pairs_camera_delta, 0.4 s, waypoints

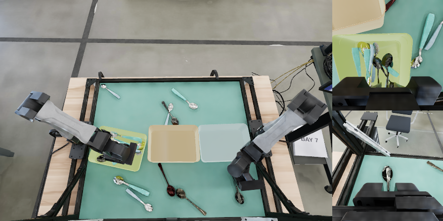R 334 347 942, 6 92 39, -100 8 -5, 3. L -256 212 955, 15 44 89, -22 89 -40, 37. Camera 1019, -1 -42 -91

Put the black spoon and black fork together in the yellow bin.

R: position x=+2 y=-1 z=+4 rotation rx=+0.1 ry=+0.4 rz=-0.3 grip=-3 | L: position x=+30 y=+6 z=-58 rotation rx=-0.8 ry=+1.8 rz=-2.0 grip=+1
